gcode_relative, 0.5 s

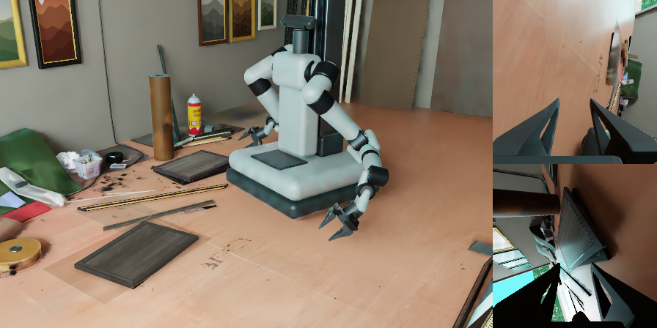R -63 -493 121, 71 -51 -49, -40 29 -87, 50. L 227 453 111, 69 -34 -64, 42 -53 74, 50. Camera 1256 1504 883, -52 -78 -34, -83 56 0

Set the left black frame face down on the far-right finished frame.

M2
